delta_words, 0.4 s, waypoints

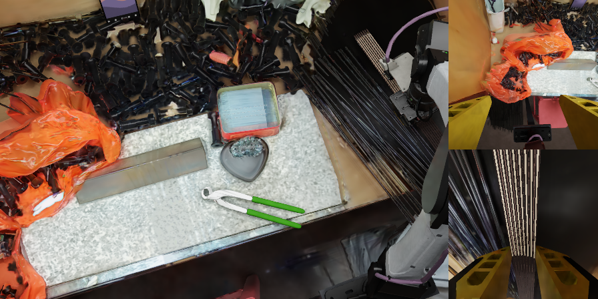R 388 1001 405, 21 97 10, 86 -23 46, 31. L -398 724 96, -14 88 46, 95 -1 32, 94. Camera 1048, 0 95 30, 100 0 0

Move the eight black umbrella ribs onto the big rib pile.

R left 2 up 1 tipleft 1 close 7
